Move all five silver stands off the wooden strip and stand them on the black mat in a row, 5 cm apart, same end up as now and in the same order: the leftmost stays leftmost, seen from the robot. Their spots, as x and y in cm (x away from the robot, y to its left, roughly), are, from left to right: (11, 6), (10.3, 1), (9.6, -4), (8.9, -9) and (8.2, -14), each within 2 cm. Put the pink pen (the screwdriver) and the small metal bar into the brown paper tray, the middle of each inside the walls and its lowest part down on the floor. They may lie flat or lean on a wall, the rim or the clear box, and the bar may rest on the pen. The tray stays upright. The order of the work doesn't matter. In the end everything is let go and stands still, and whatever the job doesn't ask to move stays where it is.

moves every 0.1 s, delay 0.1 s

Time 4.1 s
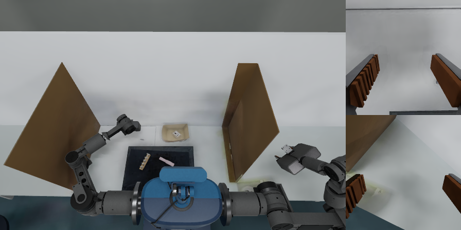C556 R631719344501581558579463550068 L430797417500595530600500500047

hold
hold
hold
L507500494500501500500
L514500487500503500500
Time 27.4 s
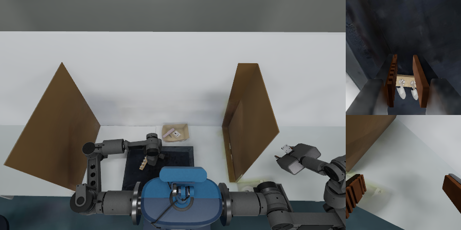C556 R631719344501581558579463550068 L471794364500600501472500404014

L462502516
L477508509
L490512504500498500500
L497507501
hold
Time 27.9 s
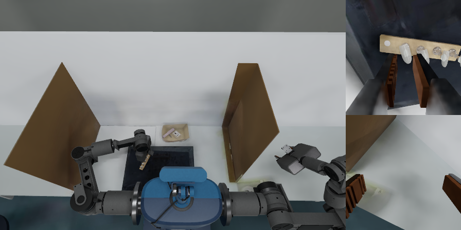C556 R631719344501581558579463550068 L457798369499600500474500403014

hold
hold
L500509500
L500518500
L500518500
L500514500
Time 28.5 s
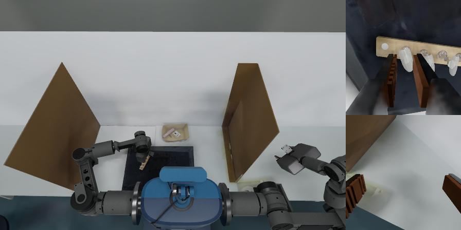C556 R631719344501581558579463550068 L457802370500600501475500403014

L500507500
hold
hold
hold
L500500500499500500486
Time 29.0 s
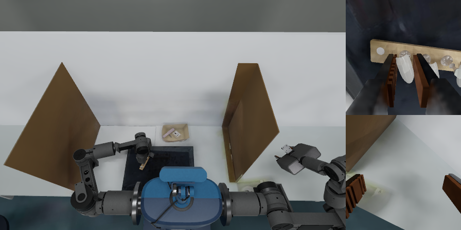C556 R631719344501581558579463550068 L457805369500600500474500403014

L500500500499500500486
hold
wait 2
L501490500
L501481499
L515479492
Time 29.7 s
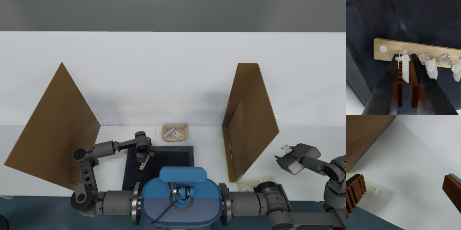C556 R631719344501581558579463550068 L457802370500600500475500403005

L528480485
L542487477
L552493471
L555500469
L554505469
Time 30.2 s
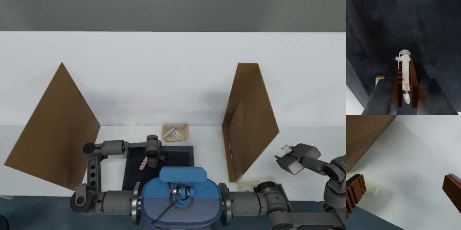C556 R631719344501581558579463550068 L477795359500600500475500403005

L541514476
L529522483
L514521492
L504518497
L500512500
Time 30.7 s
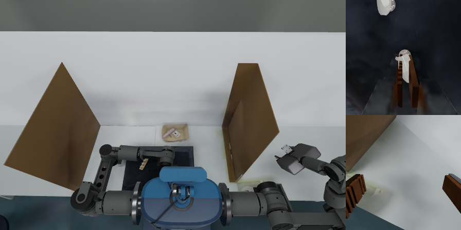C556 R631719344501581558579463550068 L494804349500600500474500403005

L500507500
L500503500
hold
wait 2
L500500500500500500514
L500500500500500500509
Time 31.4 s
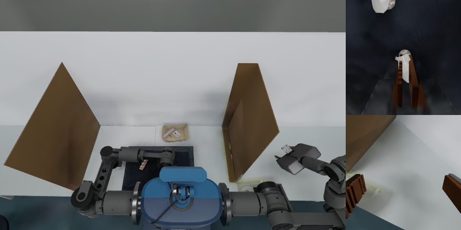C556 R631719344501581558579463550068 L494806350500600500475500403009

hold
hold
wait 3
L499491500
L499481500
L485478506
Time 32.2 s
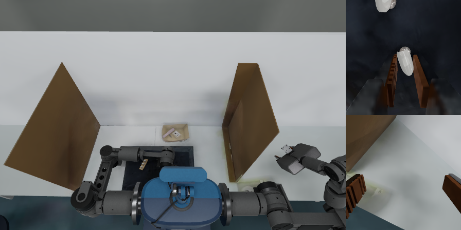C556 R631719344501581558579463550068 L493804350500600500474500403014

L471478512
L457482518501497500500
L446485522500496500500
L444489523500496500500
L445492523500496500500
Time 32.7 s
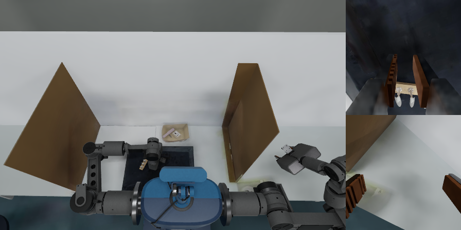C556 R631719344501581558579463550068 L473794358500600500477500403014

L455498518500497500500
L465503513
L482511507
L495517502
L499511500
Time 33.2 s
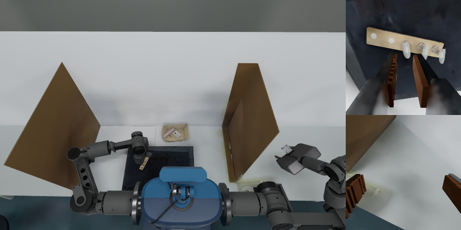C556 R631719344501581558579463550068 L454796365499600500481500402014

L500502500
hold
hold
L500509500
L500518499
L500518498
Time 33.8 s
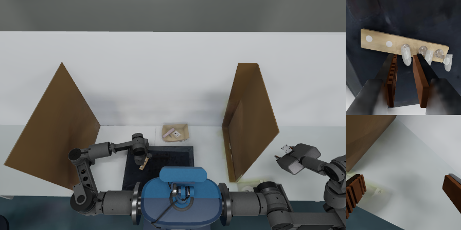C556 R631719344501581558579463550068 L454800365499600500481500402014

L500515499
L500508500
hold
hold
hold
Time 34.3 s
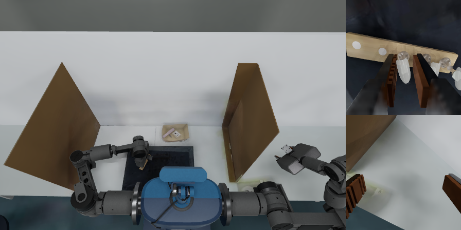C556 R631719344501581558579463550068 L455805364499600500480500402014

L500500500500499500486
L500500500500499500486
hold
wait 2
L501490500
L501480500
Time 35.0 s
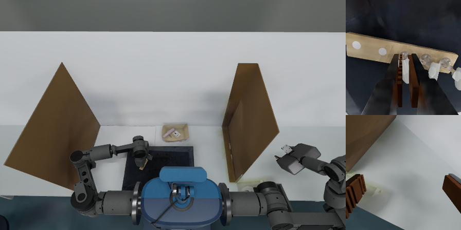C556 R631719344501581558579463550068 L455804364499600500481500402005

L513479493
L526482485
L541492476
L552501471
L546511474
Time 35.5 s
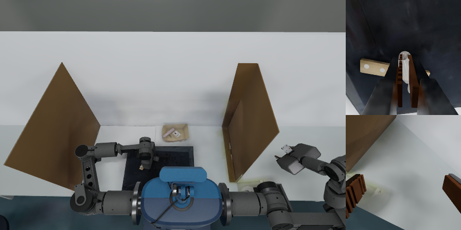C556 R631719344501581558579463550068 L468797357499600500482500402005

L536518478
L520519488
L507517496
L501512499
L500508499
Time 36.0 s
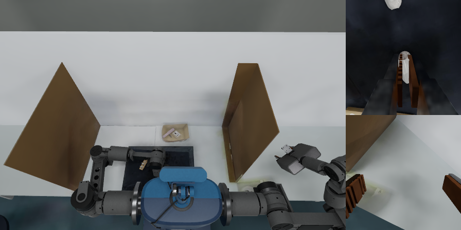C556 R631719344501581558579463550068 L481805350500600500481500402005

L500503500
hold
hold
hold
L500500500500500500514
L500500500500500500509
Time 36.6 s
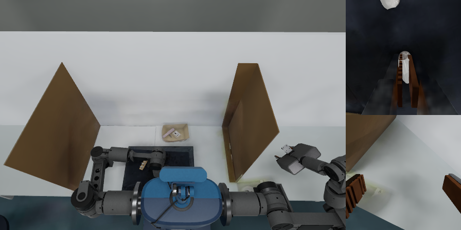C556 R631719344501581558579463550068 L481807349500600500481500402009

hold
hold
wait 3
L499491500
L499481501
L486478506500502500500
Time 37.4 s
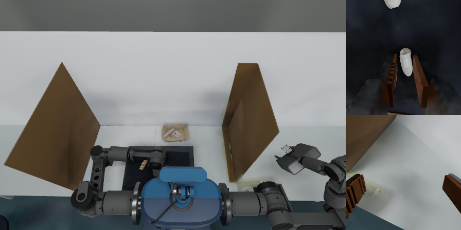C556 R631719344501581558579463550068 L481804350499600500481500402014

L472478510500504500500
L457483516500507500500
L446489519500509500500
L453495517500506500500
L462498513500504500500
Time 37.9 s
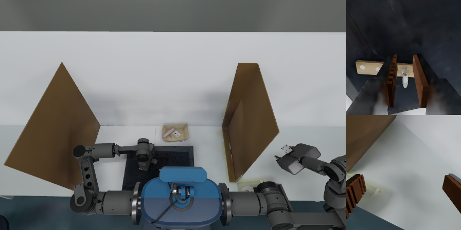C556 R631719344501581558579463550068 L461795357499600500469500405014

L478505507
L491511503
L497507501
L499502500
hold
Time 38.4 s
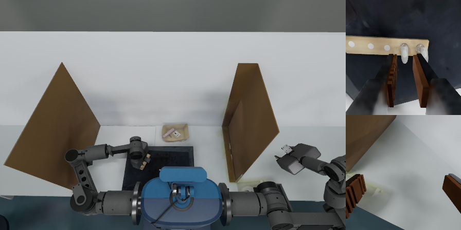C556 R631719344501581558579463550068 L453798359499600499466499406014

hold
L500509500
L501518500
L501518500
L500515500
L500508499
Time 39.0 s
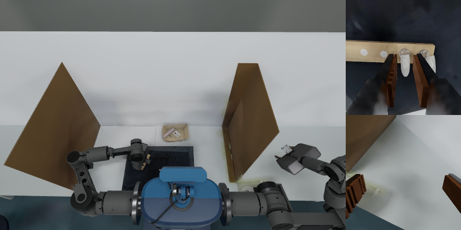C556 R631719344501581558579463550068 L453804359499600500466499406014

L500502499
hold
hold
L500500500500500499486
L500500500500500499486
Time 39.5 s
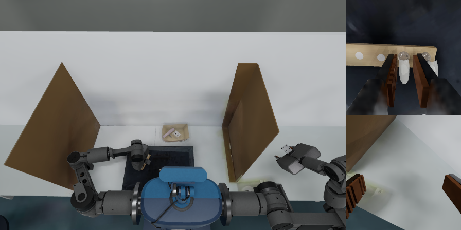C556 R631719344501581558579463550068 L453805359500600500466499406009

hold
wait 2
L500491500
L500483500
L507480496
L515480491
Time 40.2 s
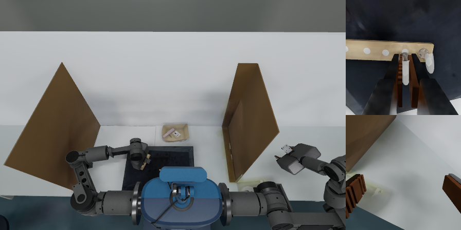C556 R631719344501581558579463550068 L453801359500600500466500406005

L527491484
L536503479
L529513482
L519520488
L509518494
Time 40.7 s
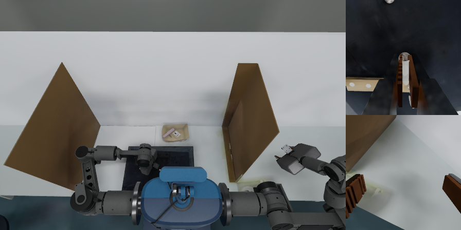C556 R631719344501581558579463550068 L467801350500600500466500406005

L503514498
L500510500
L500507500
L500503500
hold
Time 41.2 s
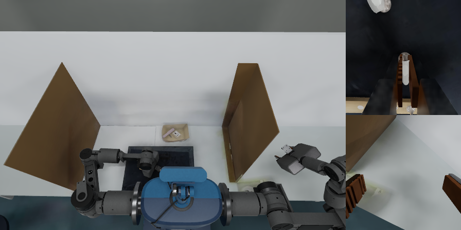C556 R631719344501581558579463550068 L469807349500600500466500406005

hold
hold
L500500500500500500514
L500500500500500500509
hold
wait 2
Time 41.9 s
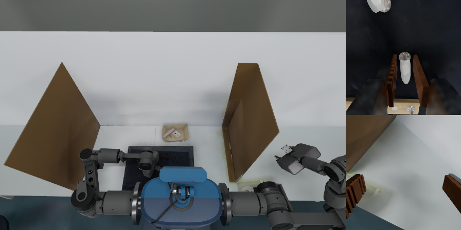C556 R631719344501581558579463550068 L469807349500600500466500406014

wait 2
L499489500
L499479500
L484476505501496503500
L469475508502492505500
L463483510502491505500
L461492510502491505500
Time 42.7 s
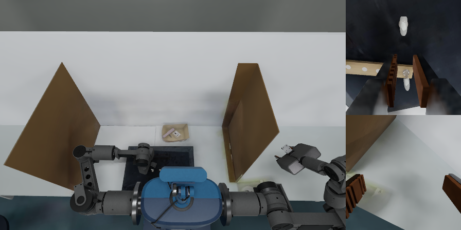C556 R631719344501581558579463550068 L460796352495600501473500404014

L475503506501494503500
L490511503
L497508501
L500502500
hold
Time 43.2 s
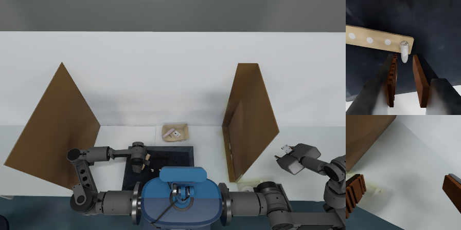C556 R631719344501581558579463550068 L450798354491600502480500402014

hold
L500508500
L500517500
L500517499
L500514499
L500507500
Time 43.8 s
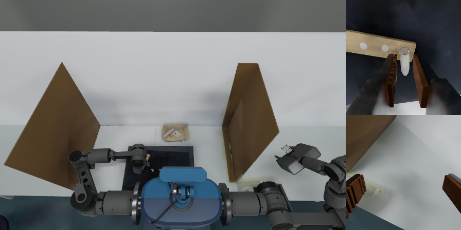C556 R631719344501581558579463550068 L450804354491600502480500402014

hold
hold
hold
L500500500500500500486
L500500500500500500486
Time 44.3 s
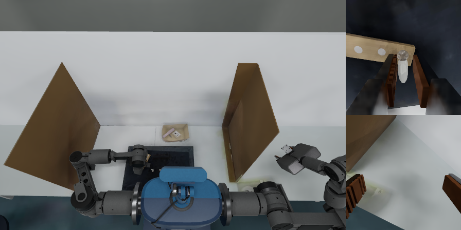C556 R631719344501581558579463550068 L451805353491600502479500402009

hold
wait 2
L501490500
L501480500
L505480496
L510482492
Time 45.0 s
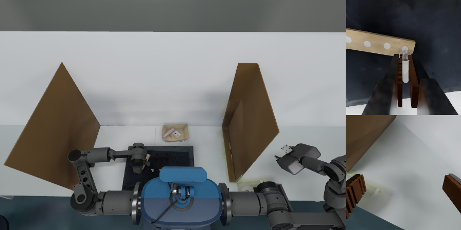C556 R631719344501581558579463550068 L451800354491600502480500402005

L511501490
L511519490
L507521493
L501518497
L499512500
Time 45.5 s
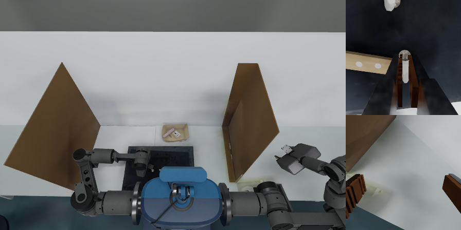C556 R631719344501581558579463550068 L456804349492600502479500402005

L500507500
L500503500
hold
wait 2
L500500500500500500530
L500500500500500500530
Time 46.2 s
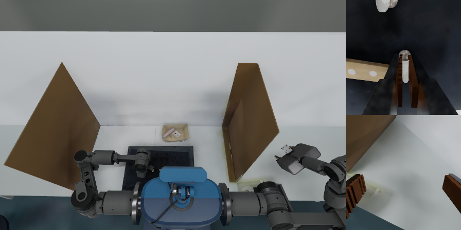C556 R631719344501581558579463550068 L456806349492600502479500402014

L500500500500500500511
hold
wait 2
L500489500
L501478500
L502463500
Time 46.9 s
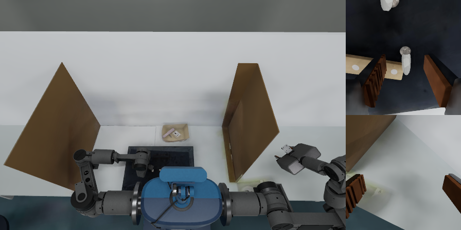C556 R631719344501581558579463550068 L456803349491600502479500402034

L502451499
L502460500
L501472501
L501486500
L500497500
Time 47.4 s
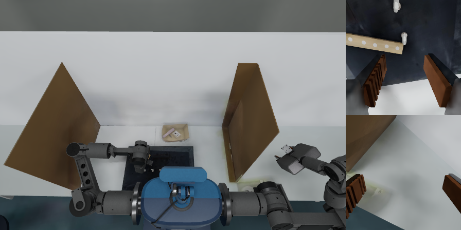C556 R631719344501581558579463550068 L456784349491600502479500402034

hold
hold
hold
hold
hold
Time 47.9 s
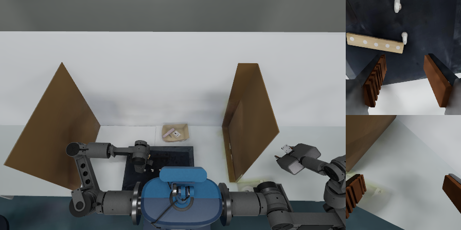C556 R631719344501581558579463550068 L456784349491600502479500402034

hold
hold
hold
hold
hold
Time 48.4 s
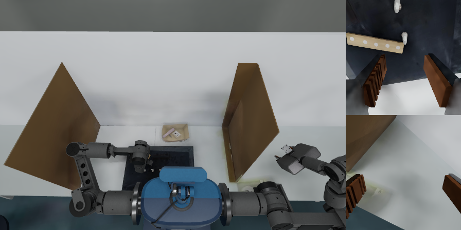C556 R631719344501581558579463550068 L456784349491600502479500402034

hold
hold
hold
hold
hold
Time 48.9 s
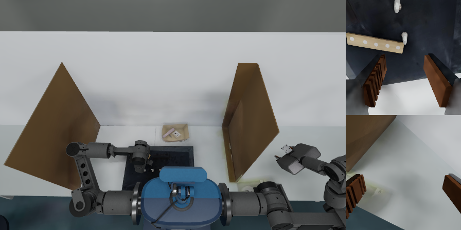C556 R631719344501581558579463550068 L456784349491600502479500402034

done
